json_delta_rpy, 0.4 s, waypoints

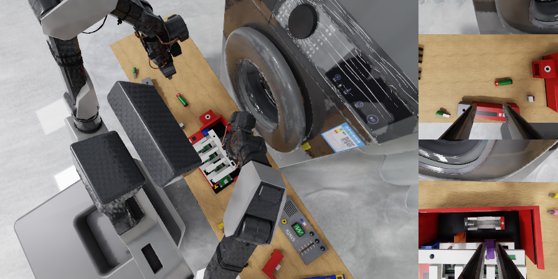R 325 -51 425, 7 1 -100, -1 -100 -1, 9. L 285 323 494, 1 0 -100, -6 -100 0, 33. Camera 186 -105 1167, 13 19 -97, 83 -56 0

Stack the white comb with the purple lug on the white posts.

{"right": {"position": {"x": -2.8, "y": -1.0, "z": -14.0}, "rotation": {"roll": -0.4, "pitch": 0.0, "yaw": 1.0}, "grip": 0.00}}
